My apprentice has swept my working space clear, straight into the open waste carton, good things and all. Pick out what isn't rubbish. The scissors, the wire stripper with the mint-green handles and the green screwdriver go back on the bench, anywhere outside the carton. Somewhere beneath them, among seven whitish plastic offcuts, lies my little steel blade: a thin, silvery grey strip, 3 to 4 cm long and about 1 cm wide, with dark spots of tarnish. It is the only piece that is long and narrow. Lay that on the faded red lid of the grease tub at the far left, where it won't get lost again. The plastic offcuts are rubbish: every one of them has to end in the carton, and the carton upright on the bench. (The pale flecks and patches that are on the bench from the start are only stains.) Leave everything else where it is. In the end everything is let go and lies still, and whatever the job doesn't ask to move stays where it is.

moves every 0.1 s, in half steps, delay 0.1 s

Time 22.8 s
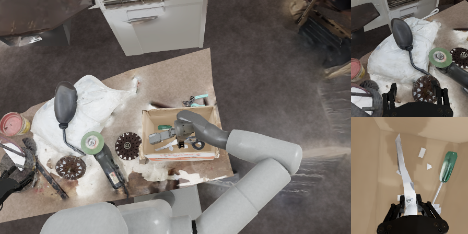C575 R485746286483598493479503598024e562649258 L337695253520557580596502474072e363687139

R493394533506502502490e509480488
R491390533506504502490
R493386535506504500490
R494384538508502500490
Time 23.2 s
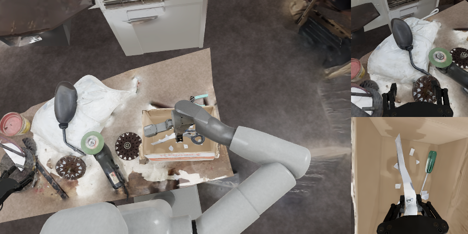C575 R484725290483598494481502598024e563644256 L337695253520557580596502474072e363687139

R492388537508502502490
R494412531506502502490
R496434524
R498464514e494472498
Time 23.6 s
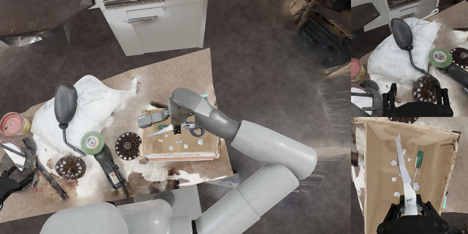C575 R483707295483598497482500598024e562637256 L337695253520557580596502474072e363687139

R497484510e497480497
R501496504
R499496504
R499496502
